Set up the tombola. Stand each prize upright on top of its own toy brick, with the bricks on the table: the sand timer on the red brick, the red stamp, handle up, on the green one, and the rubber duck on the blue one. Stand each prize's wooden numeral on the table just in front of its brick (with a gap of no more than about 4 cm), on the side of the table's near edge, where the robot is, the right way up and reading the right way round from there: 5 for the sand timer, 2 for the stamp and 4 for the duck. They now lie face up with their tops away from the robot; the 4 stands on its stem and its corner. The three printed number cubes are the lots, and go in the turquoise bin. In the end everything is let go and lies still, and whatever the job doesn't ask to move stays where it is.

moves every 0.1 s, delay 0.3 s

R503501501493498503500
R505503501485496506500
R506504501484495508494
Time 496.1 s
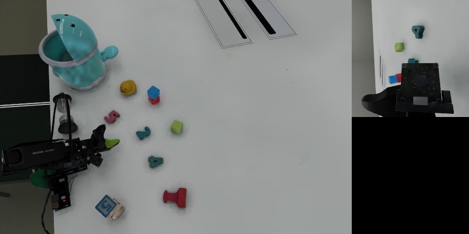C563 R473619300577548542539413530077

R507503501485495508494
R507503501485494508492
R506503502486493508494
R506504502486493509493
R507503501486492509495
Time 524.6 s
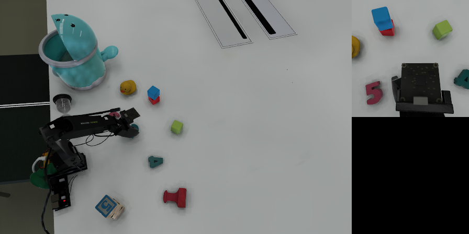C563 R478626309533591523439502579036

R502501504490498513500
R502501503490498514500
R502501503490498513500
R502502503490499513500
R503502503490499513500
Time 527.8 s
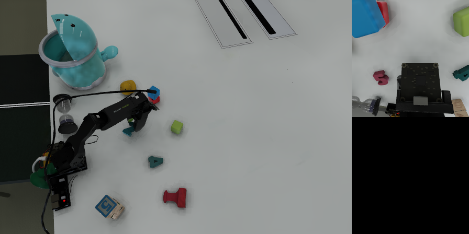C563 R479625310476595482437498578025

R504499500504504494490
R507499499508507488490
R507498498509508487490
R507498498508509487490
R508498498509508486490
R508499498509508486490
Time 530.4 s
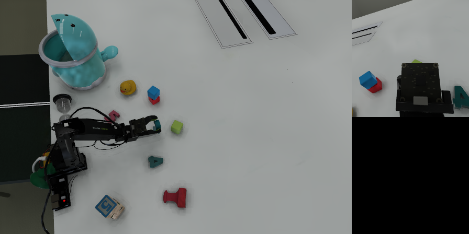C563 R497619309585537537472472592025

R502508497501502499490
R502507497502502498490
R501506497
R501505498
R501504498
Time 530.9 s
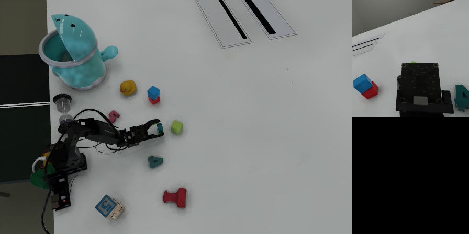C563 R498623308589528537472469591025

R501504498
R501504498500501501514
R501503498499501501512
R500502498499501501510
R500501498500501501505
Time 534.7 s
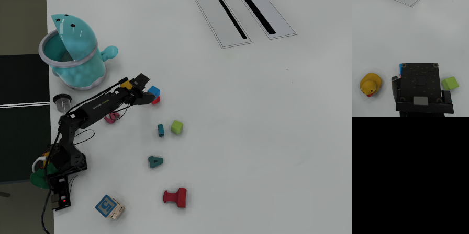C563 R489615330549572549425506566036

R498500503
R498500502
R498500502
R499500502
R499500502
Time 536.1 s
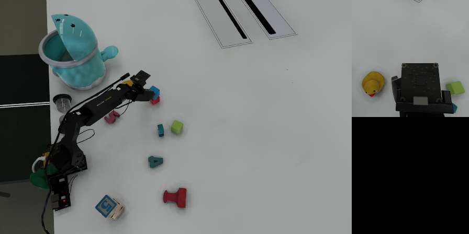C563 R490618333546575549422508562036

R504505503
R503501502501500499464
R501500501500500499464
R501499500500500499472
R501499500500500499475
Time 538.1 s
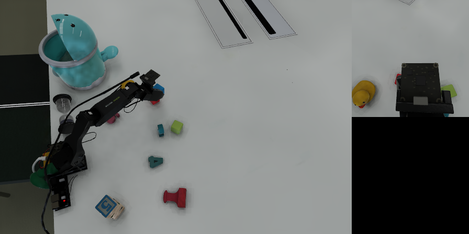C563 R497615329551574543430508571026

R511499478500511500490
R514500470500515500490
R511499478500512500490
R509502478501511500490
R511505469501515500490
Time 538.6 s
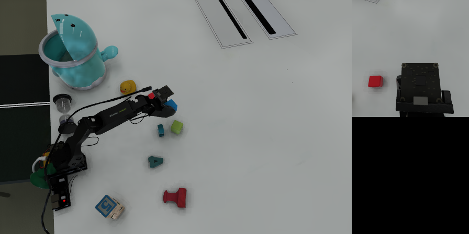C563 R505614315560575528449508586026

R507505476500512501490
R505507479501510499490
R506512472501513499490
R504513474500512501490
R502513481501509501490
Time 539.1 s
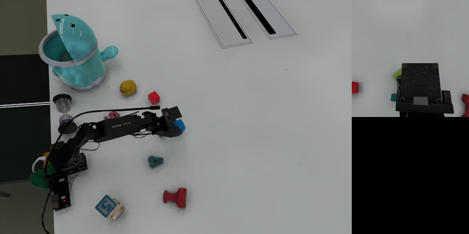C563 R509617303565574517467508594026

R501514484501508501490
R500513486500507501490
R501510488500506501490
R501506492500504501490
R500506496
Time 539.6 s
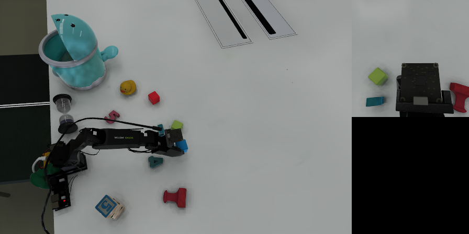C563 R511623294568573506482508598026

R500507497501502499490
R499509496
R500508496
R500506497
R500504498
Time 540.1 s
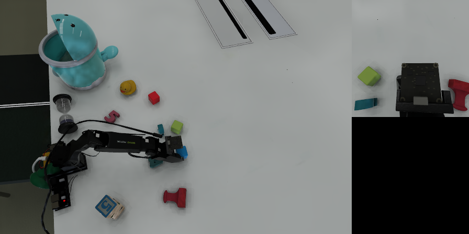C563 R511626292568573504486508599026

R500504498
R500505498
R500503498500501501514
R500501498500501501512
R500501498500501501510
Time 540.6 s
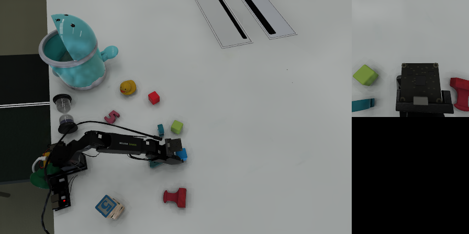C563 R511628291568573504486508599026

R500501498500501500505
R500501498
hold
hold
hold
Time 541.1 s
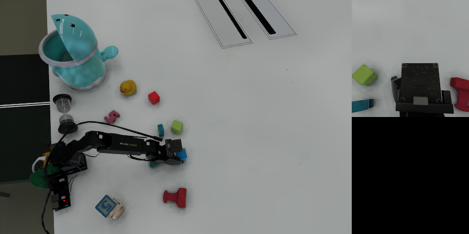C563 R511628291568573504487508599037

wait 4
R500499498500501500500
R500499496500502500500
R495492497
R490486499
R486485499500501506500
R483488498500501514500
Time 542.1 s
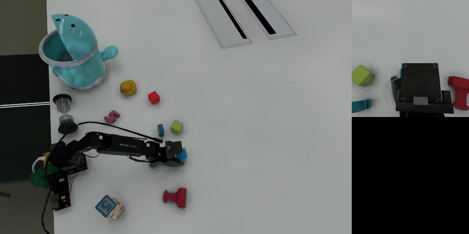C563 R510628290567574502488507599037

R487493498500501515500
R491498498500501516500
R493499498500501516500
R493500498500501516500
R492500499500501517500
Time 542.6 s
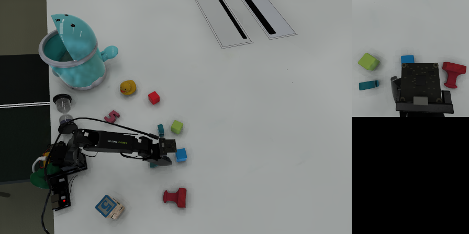C563 R503624289547588501488505599037

R493500499500501517500
R494500498500501515500
R493500498500501514500
R496500499500501510500
R496500499500501509500
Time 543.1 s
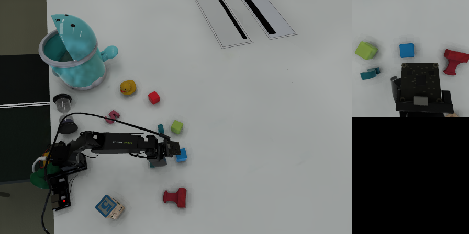C563 R498624288515599500489502599037

R494500499500501512500
R495501499500501511500
R499500499500501503500
hold
hold
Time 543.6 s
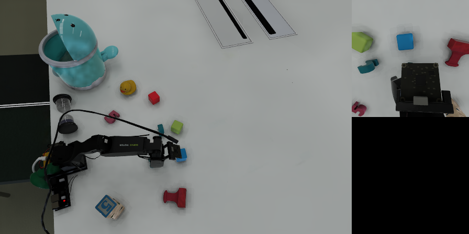C563 R495625287493600500490499599037

hold
R500506500500500501500
R500512500500500503500
R499513500
R499513500
R499509500
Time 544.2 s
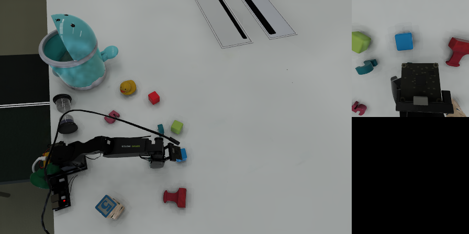C563 R495627287491600500490499600037

R500505500
R500502500500500499463
R500501500500500500463
R500500500500500500471
R500500500500500500477
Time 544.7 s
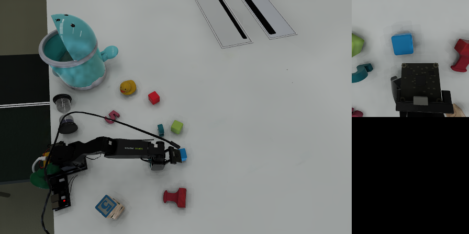C563 R495631287490600500490499600029

R500500500500500500477
R500500500500500500477
R499486500
R497472500
R500481500500500497490
R502494500500500496490
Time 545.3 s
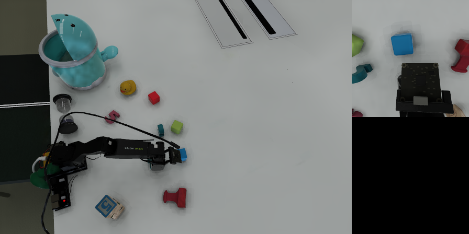C563 R494629287487599500490499600023

hold
hold
hold
hold
hold
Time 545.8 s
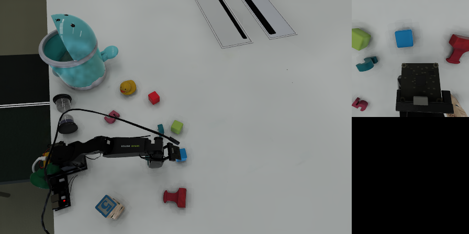C563 R494624287489599500490499600023

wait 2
R502500501500501492490
R503500503500503483490
R500500503500503483490
R499500503501502484490
R500500503501503484490
R501501503501503484490
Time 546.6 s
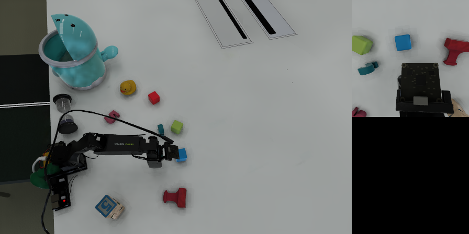C563 R495624287512599500495501600023

R501500503501502483490
R501500502502502483490
R501500502502502483490
R501500503503502483490
R501500503503502483490
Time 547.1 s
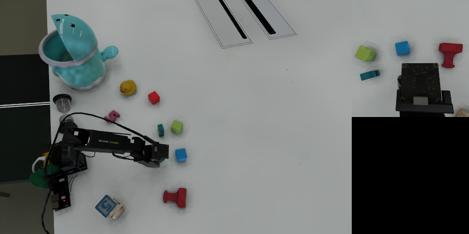C563 R497624287546589500503499600023

R500501503503502484490
R501500503504502483490
R501500503503501484490
R501500502503501484490
R501501503504501483490
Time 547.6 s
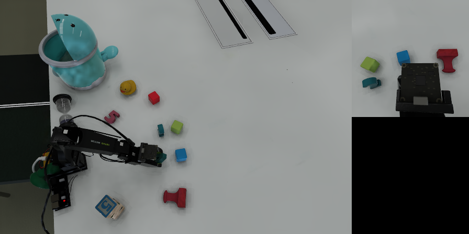C563 R499623288574567500508491599023

R501502503505501484490
R500502503504500485490
R501502503504500484490
R501504503505500484490
R500508503503499491490
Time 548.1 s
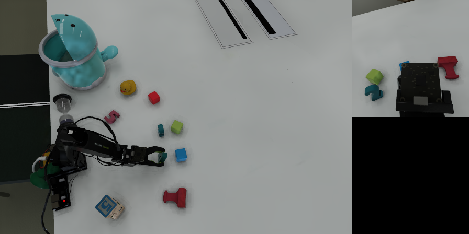C563 R500621288594535501506482598023

R499511503501499497490
R500509502501499498490
R500508502501499499490
R501506502
R501506502
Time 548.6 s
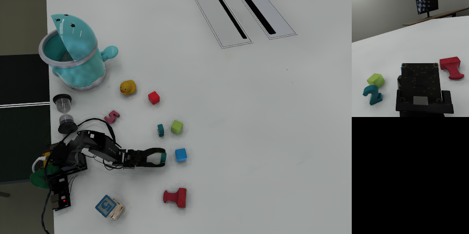C563 R500624288598519502503476597023

R500505502
R500505502
R500503502500499500514
R500503502500499501513
R500502502500499501511
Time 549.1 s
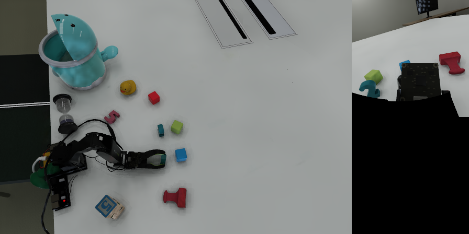C563 R501626288599516502502476597023

R500501502500499501506
R500501502
R500501502
hold
hold
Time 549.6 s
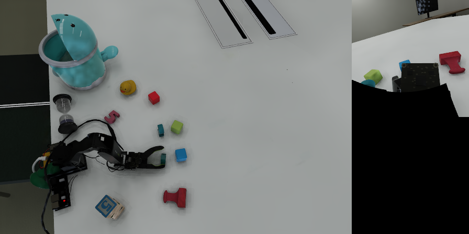C563 R501626289599517502502476597035

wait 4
R500500496500502500500
R500499493500504500500
R493495494500503500500
R486491496
R482483491498505503500
R481477485496509505500
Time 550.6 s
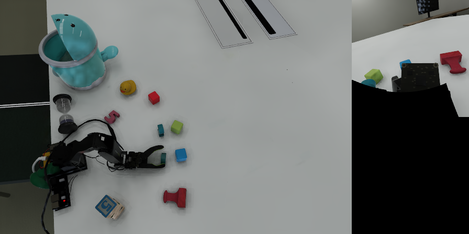C563 R499627288598518502503476597035

R484475481495512507500
R487474478494513509500
R489474478494514507500
R489475479494513507500
R488478479495513508500
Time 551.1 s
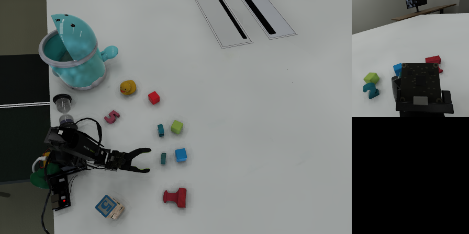C563 R491616281594532486521483596035

R487479480495514507500
R485483482496513509505
R484485483497513509505
R483488484498513510506
R483490485499512511500
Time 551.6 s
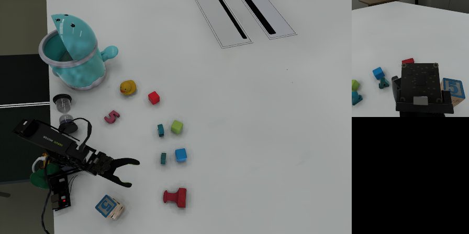C563 R484607271579549463544497590036

R490493491499508506500
R491496493500507504500
R487499493501508508500
R487499493500508507500
R492499496500505504500
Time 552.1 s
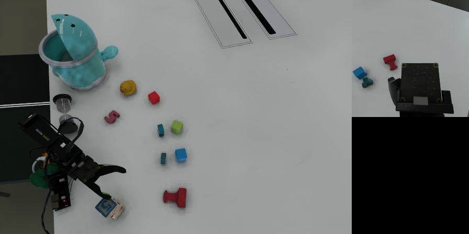C563 R477604266562561451559506581042

R494499497500504503500
R492500496501505504500
R492501497501505504500
R492501497501505504500
R492501497501505505500
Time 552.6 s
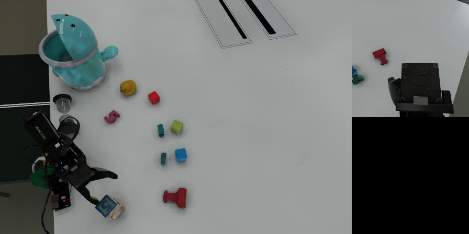C563 R472604263551568447565510575042

R493500497500504504500
R496500498500503502500
R498500499
hold
hold
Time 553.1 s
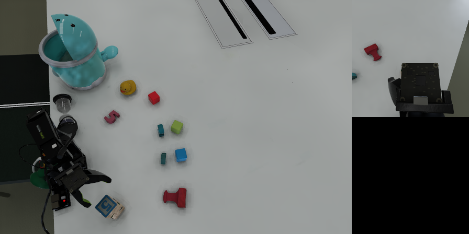C563 R470604262544571446568513572042

hold
hold
hold
hold
hold
R504508497500500500500
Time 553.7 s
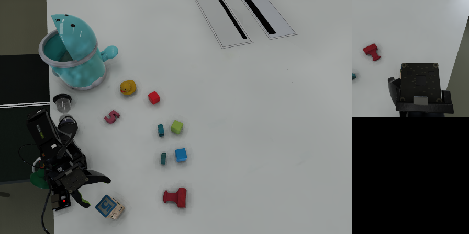C563 R469604262543572445569513571042

R508516494500499499500
R507519494
R506518495
R505513496
R503509498
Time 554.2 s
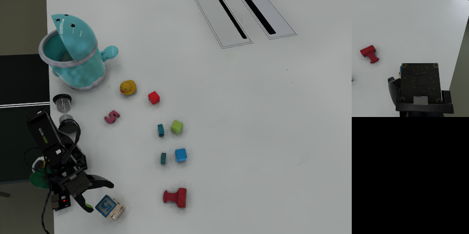C563 R471608260544570444569513571042

R502504499501499500460
R500503501501499501460
R500501501501499500466
R501501501501500500470
R501501501500500500470
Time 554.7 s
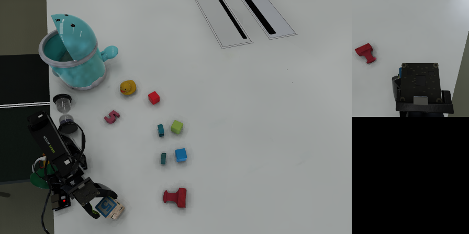C563 R472612258544571444569513571030

R500501501500499500470
R499487502
R498473503
R501478500497500497490
R502489498496500496490
R501498500
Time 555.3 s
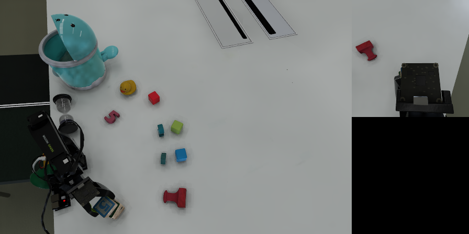C563 R471608259541575448568512572030

R501498500
R501498500
R501498500
R501498500
hold
hold
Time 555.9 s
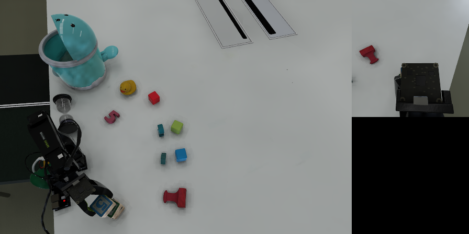C563 R472606259543573446568513572030

hold
R507498506499493499490
R514497512499486498490
R517496516499483498490
R517496518499481498490
R516496519499481497490
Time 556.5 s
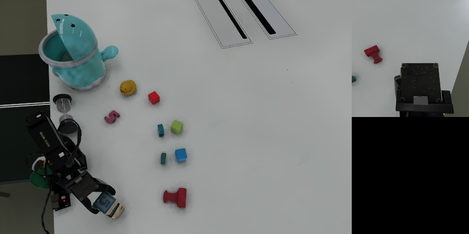C563 R475605262549572451560513579030

R515497521500481498490
R513497522501481498490
R512497523501482497490
R510497525501481498490
R509497526500481498490
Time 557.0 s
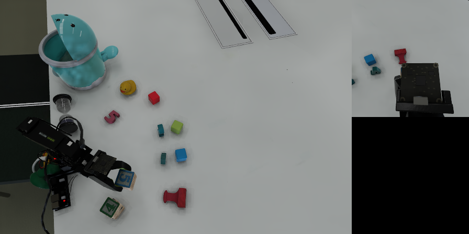C563 R483603273567568471529512595030

R507497526501481497490
R505497526501482498490
R502496527501481497490
R500497528501481498490
R498496528502481498490
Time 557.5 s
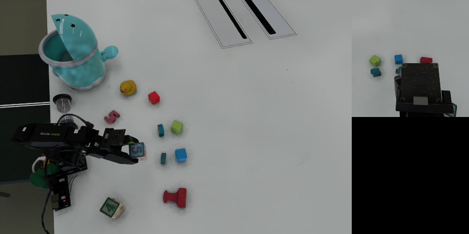C563 R487601286576565497494511599030

R497496527502482497490
R494496527502482498490
R492497527502481498490
R490497527502481498490
R488497526502481499490
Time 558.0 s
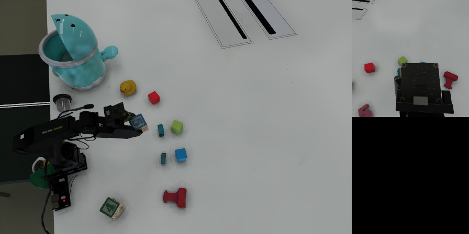C563 R486599301574562526460509591030

R486496525502481499490
R484496524502481499490
R482496523503482499490
R480497522503482500490
R478497520502481500490
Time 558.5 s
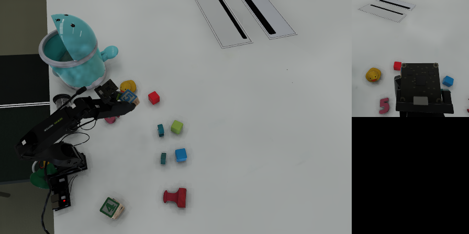C563 R479597315561559553430508571030

R477497519502481499490
R476497517503482500490
R475497515503482500490
R473496513503481500490
R471496512503481500490
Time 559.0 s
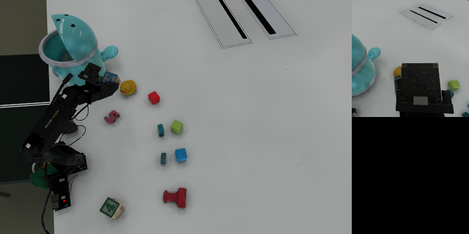C563 R467596326538556574410505542030

R470496509503481501490
R470497507503482501490
R470497506503481501490
R469497504502481501490
R467495505503481502490
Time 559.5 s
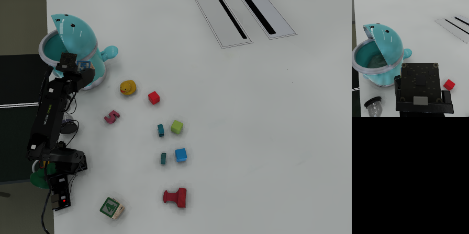C563 R451594331509552585400504508030

R466496507503481502490
R471498518504487502490
R477499527504492502490
R481499526504495501490
R488501523504498502490
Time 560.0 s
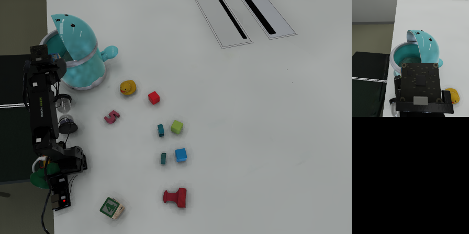C563 R434592336479547586403502476030

R494503520504500502490
R496505516503500501490
R497503513503500501490
R499502509
R499504505
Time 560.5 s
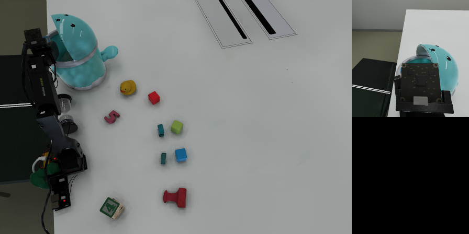C563 R428593348474540588404501471030

R500505504499500500490
R500508504
R500506503
R500505502499500500490
R500506502
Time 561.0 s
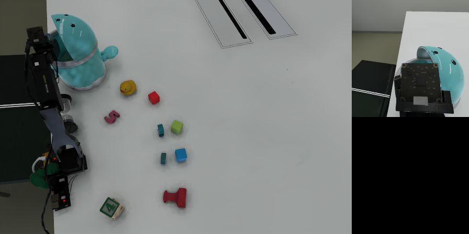C563 R427595351474541588404501471030

R500504502
R501504501
R501503501499501500514
R501502500499500500511
R501499500501501500509
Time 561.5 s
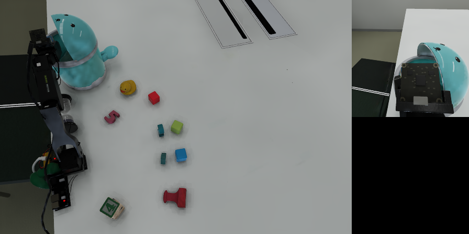C563 R427598351474542587404501471030

R501501500
R501502501
R501502500
hold
hold
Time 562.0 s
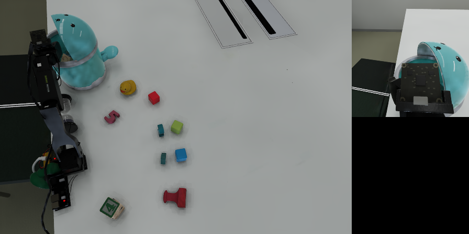C563 R427597351474541587404501471040

hold
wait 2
R502495493
R504490486
R507492476497500499500
R510496469494500498500
